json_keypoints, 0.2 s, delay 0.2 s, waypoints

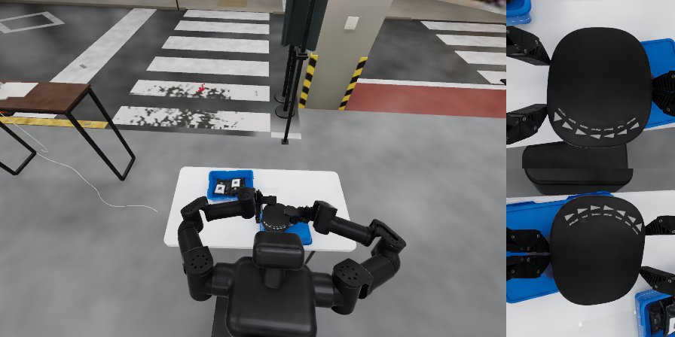R 411 -152 141, 21 24 -95, 98 -7 20, 3. L 423 38 135, 6 -17 -98, -100 4 -6, 63. Camera -122 71 1285, 62 2 -79, 8 -100 3
{"right": {"points": [385.5, -180.8, 255.0, 399.5, -151.4, 138.9, 422.3, -153.1, 143.5]}, "left": {"points": [415.8, 58.0, 252.9, 381.3, 39.0, 132.3, 463.8, 36.0, 137.5]}}

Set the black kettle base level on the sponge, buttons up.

{"right": {"points": [377.4, -237.3, 258.0, 391.3, -205.8, 142.5, 414.3, -207.2, 147.3]}, "left": {"points": [412.8, -11.5, 255.5, 379.2, -30.9, 134.7, 460.8, -35.1, 140.5]}}
